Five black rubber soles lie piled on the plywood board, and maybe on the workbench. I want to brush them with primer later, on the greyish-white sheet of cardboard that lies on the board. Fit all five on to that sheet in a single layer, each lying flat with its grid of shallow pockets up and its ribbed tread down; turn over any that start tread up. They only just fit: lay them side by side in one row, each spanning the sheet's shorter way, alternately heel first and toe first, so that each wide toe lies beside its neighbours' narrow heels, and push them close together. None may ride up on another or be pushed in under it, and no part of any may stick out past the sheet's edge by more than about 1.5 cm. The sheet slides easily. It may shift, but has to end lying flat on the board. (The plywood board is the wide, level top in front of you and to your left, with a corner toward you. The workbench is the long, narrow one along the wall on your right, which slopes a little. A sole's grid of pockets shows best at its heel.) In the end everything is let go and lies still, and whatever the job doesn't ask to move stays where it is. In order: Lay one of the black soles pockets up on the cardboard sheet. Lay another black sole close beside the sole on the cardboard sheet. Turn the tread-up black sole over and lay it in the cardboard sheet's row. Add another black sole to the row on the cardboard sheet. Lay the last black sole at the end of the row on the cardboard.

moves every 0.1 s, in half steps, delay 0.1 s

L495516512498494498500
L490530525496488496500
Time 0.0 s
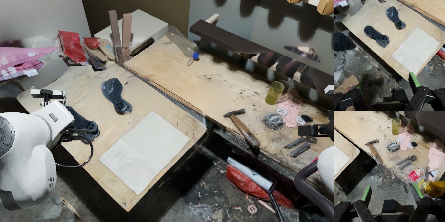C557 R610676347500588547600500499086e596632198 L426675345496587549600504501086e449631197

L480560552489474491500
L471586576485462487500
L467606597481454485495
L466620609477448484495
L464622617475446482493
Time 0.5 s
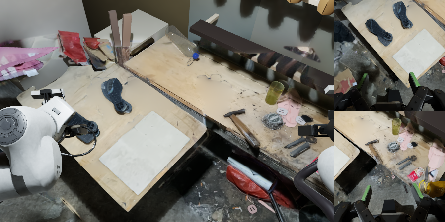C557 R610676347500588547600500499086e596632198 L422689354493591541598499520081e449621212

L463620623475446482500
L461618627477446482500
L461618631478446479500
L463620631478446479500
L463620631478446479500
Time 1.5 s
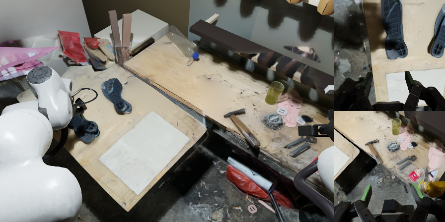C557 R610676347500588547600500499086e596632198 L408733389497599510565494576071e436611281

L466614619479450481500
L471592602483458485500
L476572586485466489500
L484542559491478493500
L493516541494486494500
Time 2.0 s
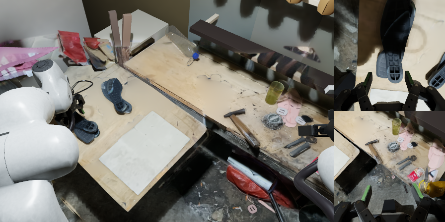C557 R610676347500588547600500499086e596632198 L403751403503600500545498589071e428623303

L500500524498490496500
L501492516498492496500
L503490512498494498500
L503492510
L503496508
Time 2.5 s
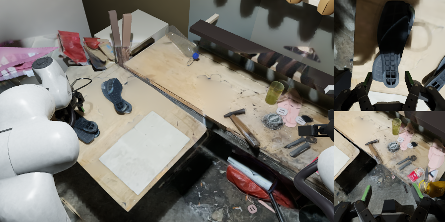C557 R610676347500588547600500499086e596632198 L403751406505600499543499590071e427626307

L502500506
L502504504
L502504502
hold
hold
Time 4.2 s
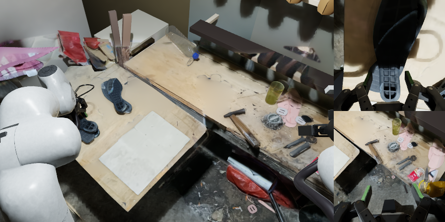C557 R610676347500588547600500499086e596632198 L404764406506600498540500592071e426632313

L500508504506502502500
L498504502506502502500
L498502502506502502500
L498502500506502502500
hold
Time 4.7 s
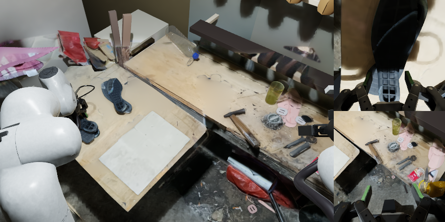C557 R610676347500588547600500499086e596632198 L403765407506600500540498592071e426632313

L502502496
L502498496
L502496496500504498460
L502494498500502498460
L500494498500502498460
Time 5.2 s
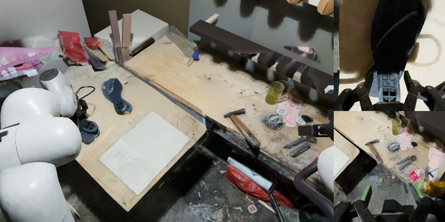C557 R610676347500588547600500499086e596632198 L404766407506600501541497591058e426632313

L500494498500502500460
L500494498500500500460
L500494498500500500460
L500494498500500500460
L500496498
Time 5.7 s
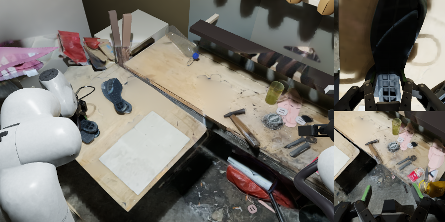C557 R610676347500588547600500499086e596632198 L404766407506600501541497591050e426632313

L500478498
L500460498
L514424495
L527398490
L573410481496504500490
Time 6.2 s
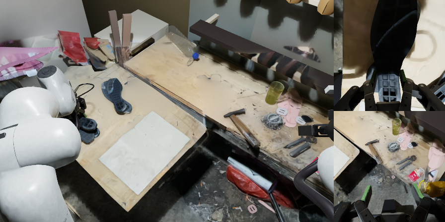C557 R610676347500588547600500499086e596632198 L404758407506600502542496591050e428629310

L614434472496504500490
L648466463494504502490
L660488460494502502490
L658496461494502504490
L648496463496502506490
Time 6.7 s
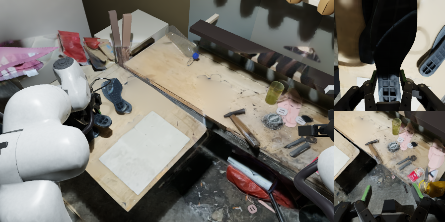C557 R610676347500588547600500499086e596632198 L429749402507600499547497588050e436621303

L640494468499502508490
L636494472501502508490
L636492474501502508490
L639492476501502510490
L639492478501502510490
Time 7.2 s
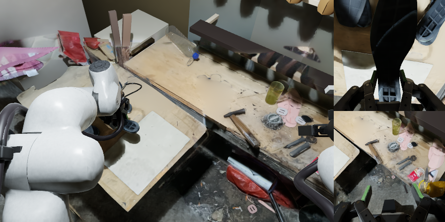C557 R610676347500588547600500499086e596632198 L458748396506600497551500586050e444618299

L641494478501502510490
L641494478501502508490
L639494478501502508490
L631502481501502508490
L625510485501502508490
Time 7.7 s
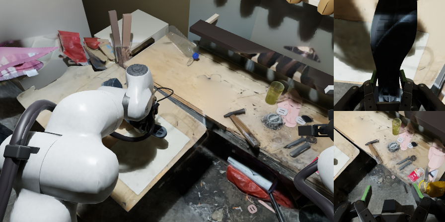C557 R610676347500588547600500499086e596632198 L487748389504600496555501583050e451618298

L588526498501500508490
L555542508500498506490
L524542520500496506490
L508534527500494504490
L506524532502494504490
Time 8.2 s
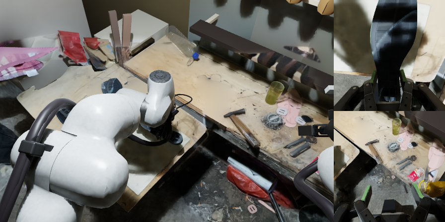C557 R610676347500588547600500499086e596632198 L498751385502600495557503582050e455619298

L506514532504496504490
L506510530504496504490
L506510530504496504490
L506512524
L505510516
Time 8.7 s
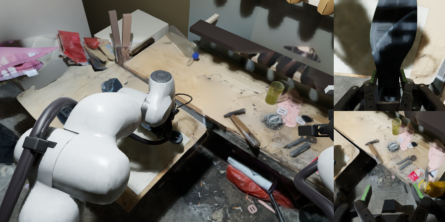C557 R610676347500588547600500499086e596632198 L498752388501600496555503583050e456621300

L505508508
L502502502
L502498500
L502496498
L500496496
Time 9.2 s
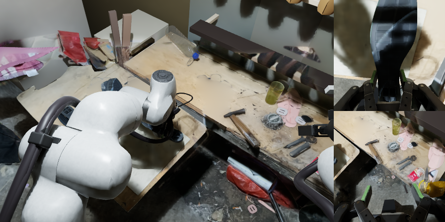C557 R610676347500588547600500499086e596632198 L499753389501600497555503584050e456622302

L498496496
L496496496
L496496496
L496496496
L496496496
L498496496
L498496496
L498496496
L498498496
L498498496
L498500494
L498500494
L500500496
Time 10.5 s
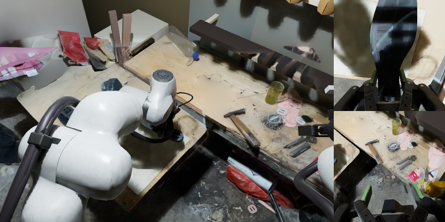C557 R610676347500588547600500499086e596632198 L498753389501600497555502584050e456622302

hold
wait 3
L509512511
L520524523
L539552545
L557578568
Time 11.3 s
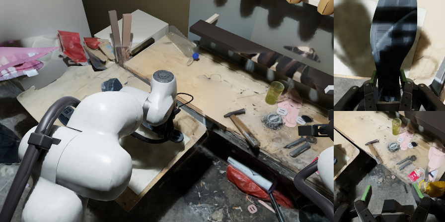C557 R610676347500588547600500499086e596632198 L499754389500600497555503583050e457623304

L553596568
L542606561
L527592546
L517572537
L512544531
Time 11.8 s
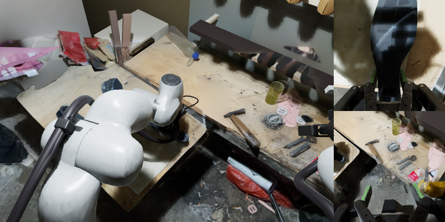C557 R610676347500588547600500499086e596632198 L505767395500600496556504583050e461631312

L512524527
L510514523
L510512521
L507514518
L507514512
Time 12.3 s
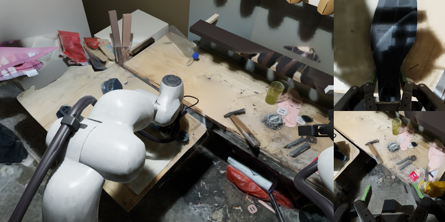C557 R610676347500588547600500499086e596632198 L506769398500600496555503583050e462634314

L504512506
L502506502
hold
L500496498
L498494498500500500517
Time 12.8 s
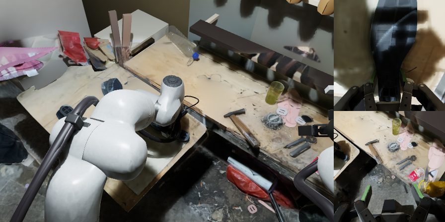C557 R610676347500588547600500499086e596632198 L507771399501600497555503583050e462636316

L498494496498500500517
L498496496498500500517
L498496494498500500510
L497478492
L497458492
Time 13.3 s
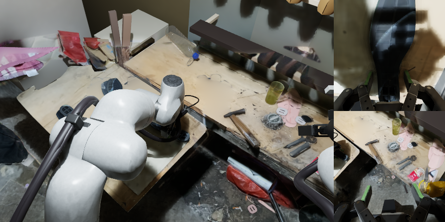C557 R610676347500588547600500499086e596632198 L507770399501600497555502584066e462635315

L468438498
L440422500496502500500
L396436505496504500500
L362454508496508500500
L342474503494510498500
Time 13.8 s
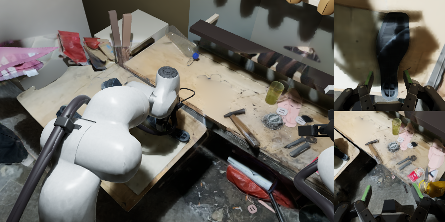C557 R610676347500588547600500499086e596632198 L496760404499600498555502584066e458631313

L340486500492510499500
L346488499492512497500
L352488501494512494500
L358486500494512494500
L358484500494512494500
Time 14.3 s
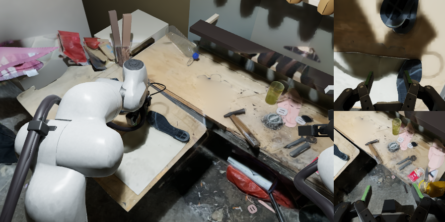C557 R610676347500588547600500499086e596632198 L465759409497600497558504581066e448629312

L360484502494512494500
L362484506494512494500
L362484510493512492500
L363484514493512492500
L363488518495510492505
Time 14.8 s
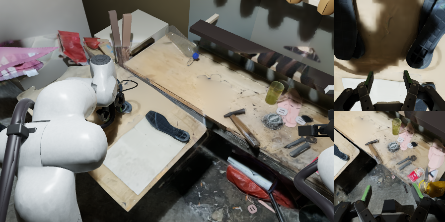C557 R610676347500588547600500499086e596632198 L435756411496600496562506578066e439629312

L363494524495510492505
L365500526495512492500
L366504530493512492500
L370506531493512490500
L374506533495512490500
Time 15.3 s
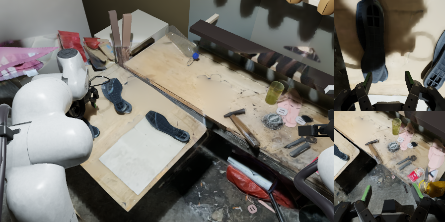C557 R610676347500588547600500499086e596632198 L407752415495600495565507576071e431632314

L400508529495510490500
L426510525497508490500
L463510519497508490500
L489512515497506490500
L505510510497506490500
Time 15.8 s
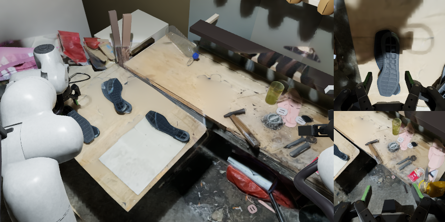C557 R610676347500588547600500499086e596632198 L391752418495600494567508574071e425637317

L508510505497506490500
L510510503497506490500
L510510501497504492500
L506508502500504494500
L504506502
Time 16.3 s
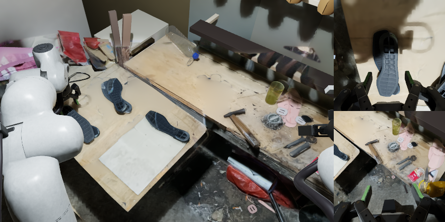C557 R610676347500588547600500499086e596632198 L392753419497600493568507573071e424638318

hold
hold
hold
hold
hold
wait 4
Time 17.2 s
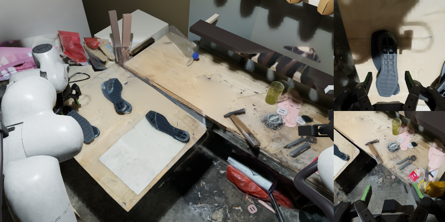C557 R610676347500588547600500499086e596632198 L392753419498600493569506572071e424639318

L500514498500500498500
L500528496502500496500
L500556494505500492500
L500580494509500487500
L500580496509500489500
L500572498510500493500
L502552502508500497500
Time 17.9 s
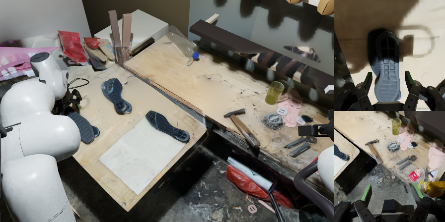C557 R610676347500588547600500499086e596632198 L392765417505600495569500573071e421642320

L504534504506500500500
L504518504
L502510504
L502506504
L502506504
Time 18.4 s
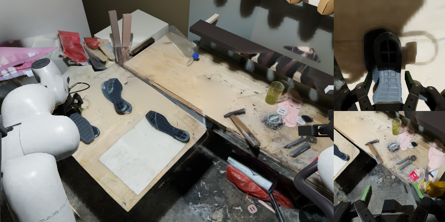C557 R610676347500588547600500499086e596632198 L392768418505600496569499573071e420644321

L502506504
L500506504
L502506502
L502504500
L502502500502500500460
L500500500500500500460
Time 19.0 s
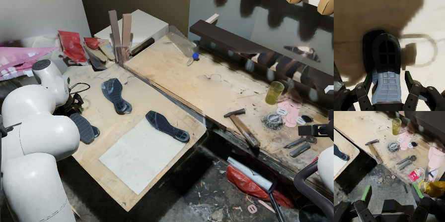C557 R610676347500588547600500499086e596632198 L392769418505600498569498573068e420644321

L500498498500500500460
L500498498500500500460
L500498498500500500460
L500498498500500500460
L500498498500500500460
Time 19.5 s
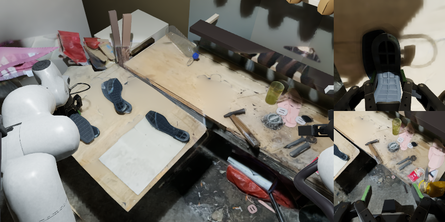C557 R610676347500588547600500499086e596632198 L392769418505600498569498573049e420644321

L500498498500500500460
L500480498
L500462498
L508428495
L517396491
L558402474496498500490
